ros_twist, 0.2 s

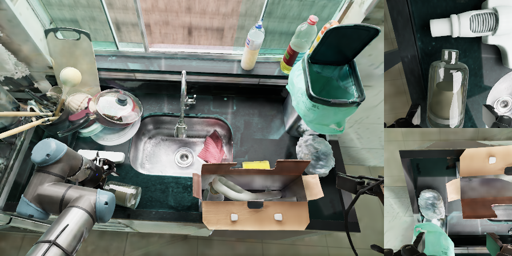R 366 -359 583, 47 -2 -88, 2 100 -1, 87. L 391 308 263, -4 -29 -96, 99 -12 0, 88. Camera 185 15 1135, 47 2 -88, 5 -100 0

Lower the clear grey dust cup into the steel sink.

right_twist: {linear: {x: 0.000, y: 0.000, z: 0.000}, angular: {x: 0.00, y: 0.00, z: 0.00}}
right_gripper: {position: 0.087}
left_twist: {linear: {x: -0.002, y: 0.000, z: -0.006}, angular: {x: -0.01, y: 0.00, z: -0.04}}
left_gripper: {position: 0.088}
